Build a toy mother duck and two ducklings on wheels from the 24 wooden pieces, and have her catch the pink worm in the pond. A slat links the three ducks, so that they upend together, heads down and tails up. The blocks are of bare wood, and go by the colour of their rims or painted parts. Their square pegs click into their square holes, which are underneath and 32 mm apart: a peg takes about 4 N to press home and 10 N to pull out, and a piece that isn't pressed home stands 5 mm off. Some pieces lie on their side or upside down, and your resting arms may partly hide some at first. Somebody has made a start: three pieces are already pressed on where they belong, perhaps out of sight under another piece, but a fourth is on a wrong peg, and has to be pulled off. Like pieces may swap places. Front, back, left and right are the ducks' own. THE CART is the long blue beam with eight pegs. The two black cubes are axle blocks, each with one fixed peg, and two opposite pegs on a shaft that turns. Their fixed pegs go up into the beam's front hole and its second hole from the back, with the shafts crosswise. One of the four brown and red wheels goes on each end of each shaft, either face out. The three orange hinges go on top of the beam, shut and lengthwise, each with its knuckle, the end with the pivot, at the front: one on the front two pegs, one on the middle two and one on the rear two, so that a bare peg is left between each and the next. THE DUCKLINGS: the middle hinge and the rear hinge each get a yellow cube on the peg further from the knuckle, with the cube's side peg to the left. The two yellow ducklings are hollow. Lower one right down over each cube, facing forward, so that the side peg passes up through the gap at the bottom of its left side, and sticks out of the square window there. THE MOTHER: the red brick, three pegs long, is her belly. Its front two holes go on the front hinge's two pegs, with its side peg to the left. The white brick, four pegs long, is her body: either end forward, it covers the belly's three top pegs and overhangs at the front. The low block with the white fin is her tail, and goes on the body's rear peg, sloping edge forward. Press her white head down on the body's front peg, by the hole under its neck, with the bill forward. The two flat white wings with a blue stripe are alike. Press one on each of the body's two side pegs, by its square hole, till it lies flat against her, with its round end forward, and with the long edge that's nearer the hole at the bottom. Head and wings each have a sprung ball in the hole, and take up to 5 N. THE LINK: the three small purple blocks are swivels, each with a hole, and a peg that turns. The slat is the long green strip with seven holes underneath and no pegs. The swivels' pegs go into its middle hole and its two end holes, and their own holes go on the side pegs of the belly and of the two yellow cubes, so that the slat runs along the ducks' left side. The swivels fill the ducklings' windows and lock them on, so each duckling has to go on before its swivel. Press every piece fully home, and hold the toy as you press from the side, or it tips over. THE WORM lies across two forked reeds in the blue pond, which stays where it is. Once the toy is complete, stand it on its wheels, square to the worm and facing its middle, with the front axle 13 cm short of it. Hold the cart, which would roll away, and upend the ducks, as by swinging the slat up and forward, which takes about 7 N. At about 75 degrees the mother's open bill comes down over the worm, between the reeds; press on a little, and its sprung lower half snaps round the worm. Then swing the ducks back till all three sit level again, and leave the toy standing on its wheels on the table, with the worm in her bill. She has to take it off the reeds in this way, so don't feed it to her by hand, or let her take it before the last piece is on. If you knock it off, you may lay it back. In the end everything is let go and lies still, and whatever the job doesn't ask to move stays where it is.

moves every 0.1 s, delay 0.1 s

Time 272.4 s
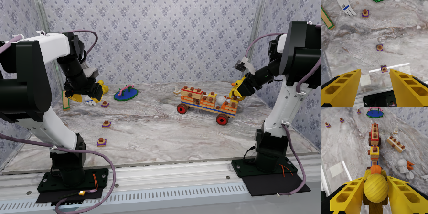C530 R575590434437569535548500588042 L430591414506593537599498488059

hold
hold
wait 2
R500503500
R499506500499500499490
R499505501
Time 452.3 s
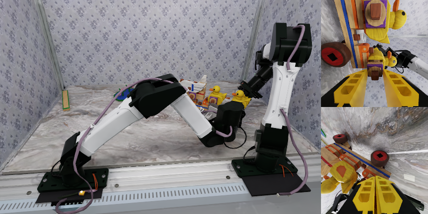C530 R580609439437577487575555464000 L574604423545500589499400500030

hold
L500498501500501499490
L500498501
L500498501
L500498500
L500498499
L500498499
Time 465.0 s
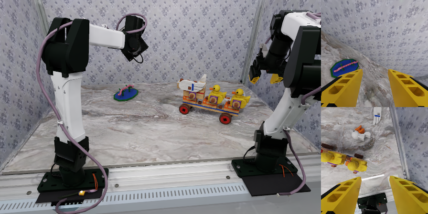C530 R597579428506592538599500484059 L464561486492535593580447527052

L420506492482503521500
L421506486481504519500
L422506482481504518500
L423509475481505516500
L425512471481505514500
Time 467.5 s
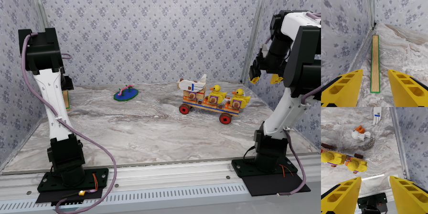C530 R597579428506593537599500484059 L374608476471571565591499541052

hold
hold
L499511501
L498523502
L498531503
L498533504
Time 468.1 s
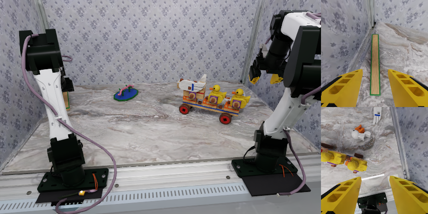C530 R597579428506593537599500484059 L374612476471570565591499541052

L496523507
L494514511
L495505510
L497499508
L497493507
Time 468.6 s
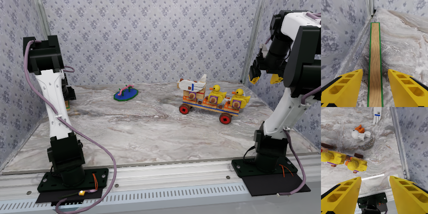C530 R597579428506593537599500484059 L374623477472572563591499541052

L497491507
L497492506
L498492506
L497492505
L498493505
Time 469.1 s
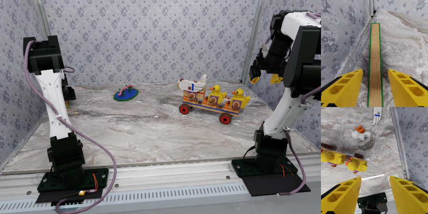C530 R597579428506593537599500484059 L373623477472572564591499541052

L498494504
L499497502
hold
hold
hold
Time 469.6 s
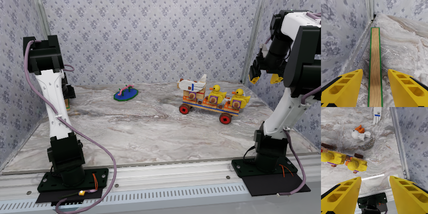C530 R597579428506593537599500484059 L373621479471570565591499541052

L498504504
L496507509
L497507508
L498510506
L498510505
L497509506
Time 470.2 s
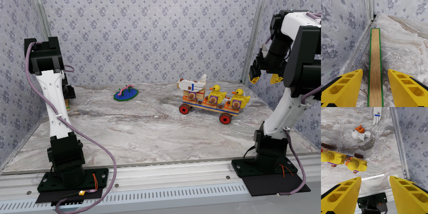C530 R597579428506593537599500484059 L372623481471570565591499541052

L497508506
L497508505
L498508505
L498509505
L498507503
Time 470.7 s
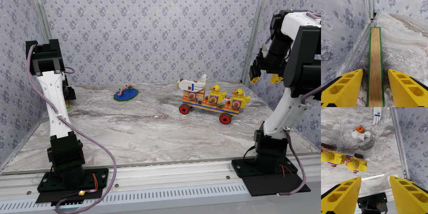C530 R597579428506593537599500484059 L371626484471571565591499541052

L499504502
hold
hold
hold
L499501501500500500460
L500501501500500500460
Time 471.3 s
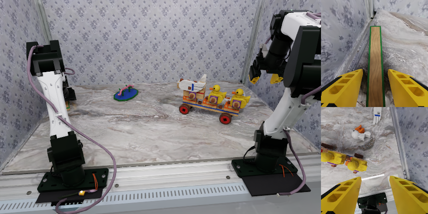C530 R597579428506593537599500484059 L370627484471571565591499541052

L500501500500500500469
L500501500500500500470
L500501499500500500470
L500501499500500500470
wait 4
L500497500
L500493500
L500488500
L500483500
L501477500
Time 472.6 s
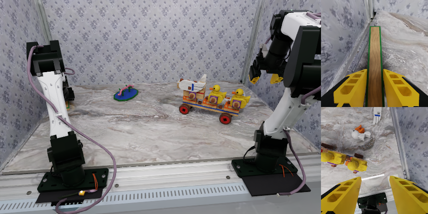C530 R597579428506593537599500484059 L370627484471570565591499541031

L501471500
L504465497
L507460494500500500490
L513454490500501500490
L518450487500502501490
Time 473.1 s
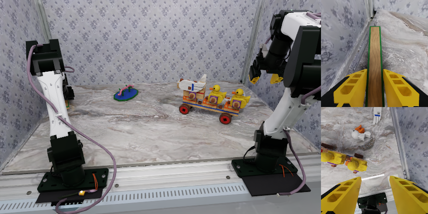C530 R597579428506593537599500484059 L371624483472572563591499541031

L526452481499503500490
L532459473497503500490
L538470461493503499490
L541475455492504498490
L542480448492504498490
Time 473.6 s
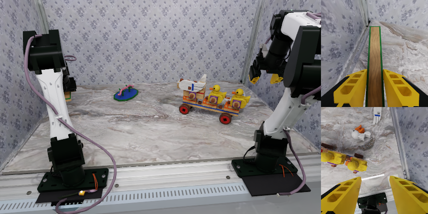C530 R597579428506593537599500484059 L380611478475572565593499537031

L541481444492503499490
L535489443493501500490
L529495444494499500490
L517505446496495501490
L509511449497492501490
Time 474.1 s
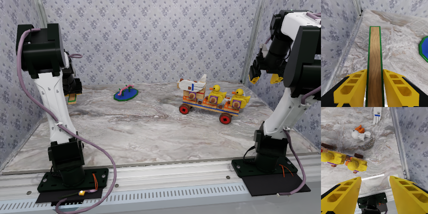C530 R597579428506593537599500484059 L394607460479576561595500532031

L500512458501489502490
L493508468505487503490
L487503477508487503490
L485499482509487504490
L484497484510487504490
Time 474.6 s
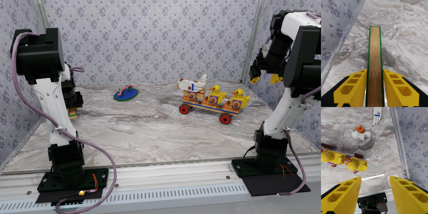C530 R597579428506593537599500484059 L397616446475579556592501539031

L483497484510487504490
L485497484509488504490
L485496485508488504490
L487496488508489504490
L487496489508490503490
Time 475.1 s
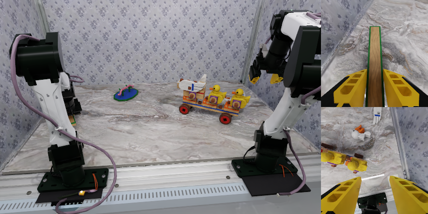C530 R597579428506593537599500484059 L394622440468575557587500549031

L489497491507492503490
L490499492505493503490
L492501494504494502490
L493504494503495502490
L494505493501495501490
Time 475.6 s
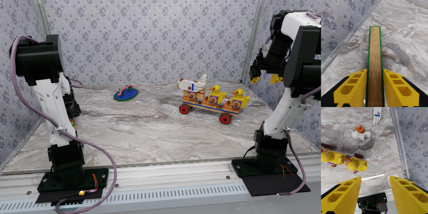C530 R597579428506593537599500484059 L392623439464571560585498552031

L494505492500495501490
L494502492500495501490
L494501492500495501490
L495502491500496501490
L495502491499496500490
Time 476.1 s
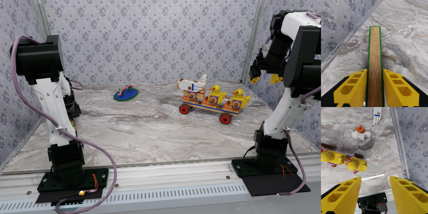C530 R597579428506593537599500484059 L392624439464570561585498553031

L496501492499496500490
L497499495
L499499497
L500499497
L500498499
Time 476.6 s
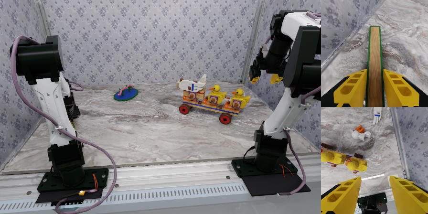C530 R597579428506593537599500484059 L390625437461571559583499556031

L501498499
L501498499
hold
hold
hold
hold
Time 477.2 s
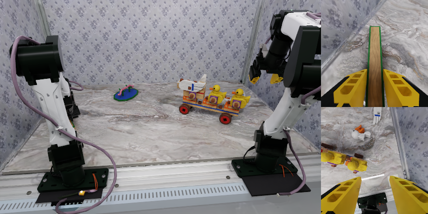C530 R597579428506593537599500484059 L390624437461571559583499556031

hold
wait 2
L500503500
L500507500
L500508501
L499508503
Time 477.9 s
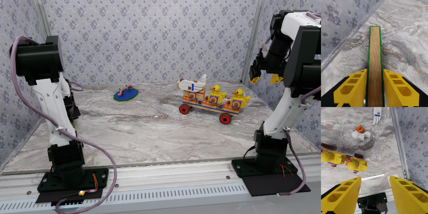C530 R597579428506593537599500484059 L391625436461572558583499556031

L498505505
L498505505
L498504505
L498505504
L499505504
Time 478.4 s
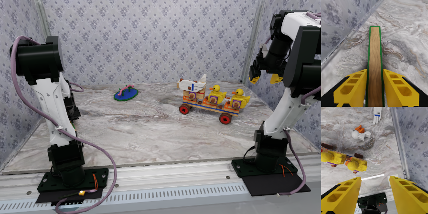C530 R597579428506593537599500484059 L391625436461571558583499556031

L499505504
L499504503
L499501502
hold
hold
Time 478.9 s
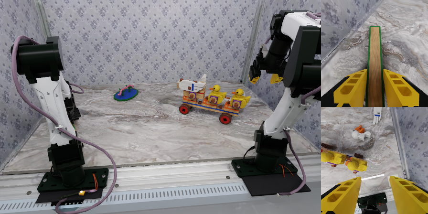C530 R597579428506593537599500484059 L390626437461571559583499556031

hold
L500501500500501500529
L500501500500501500529
L501501500500501500525
L502502499
L502502499
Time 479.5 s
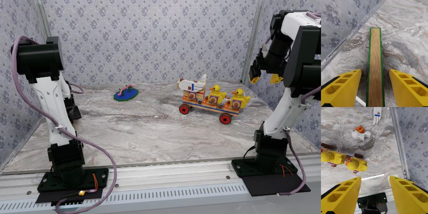C530 R597579428506593537599500484059 L390626437460570559582499557059

L502502499
L507491493
L511480487498501499500
L508466494488501493500
L502456506479501488500
L497467512470501481500
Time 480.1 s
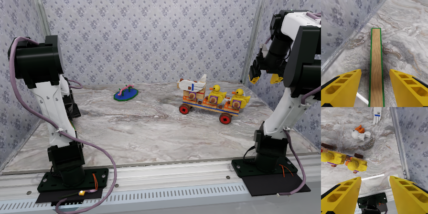C530 R597579428506593537599500484059 L391623435461572558582499557059

L499486504463501477500
L506515483457501473500
L513525470456501472500
L518518466461501474500
L517509469467501476500
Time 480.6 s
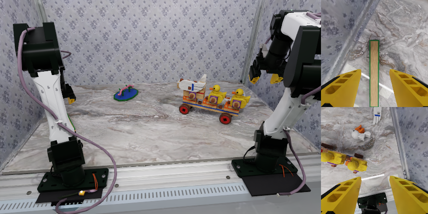C530 R597579428506593537599500484059 L385614446480594528582500557059

L517512471474501481500
L516518473479500484500
L516514475484501488500
L512505482489501492500
L508496488494501495500
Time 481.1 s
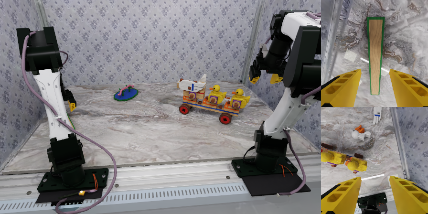C530 R597579428506593537599500484059 L387621441497600505582500558059

L506493491495501496500
L506493491496501497500
L506493491495501497500
L505494492496500497500
L505495492496500497500
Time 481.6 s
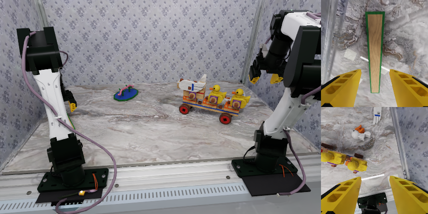C530 R597579428506593537599500484059 L388621441498600504582500557059

L504498493497500498500
L503500494497500498500
L502500497
hold
hold
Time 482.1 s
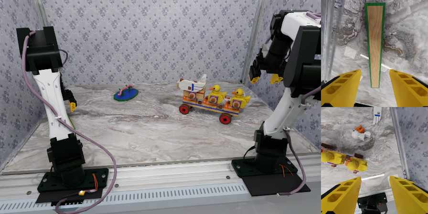C530 R597579428506593537599500484059 L389620439501600500582499557059

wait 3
L499508501
L499515501
L499522501
L499527502
L500527500
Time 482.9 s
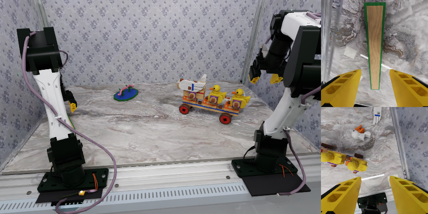C530 R597579428506593537599500484059 L389622439501600500582499557059

L500524500
L500517500
L500512501
L501510500
L501510499
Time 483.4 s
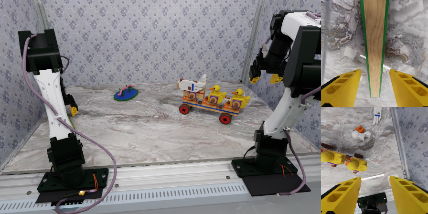C530 R597579428506593537599500484059 L389626439501600500582499557059

L501510498
L501510498
L501508498
L501505499
hold
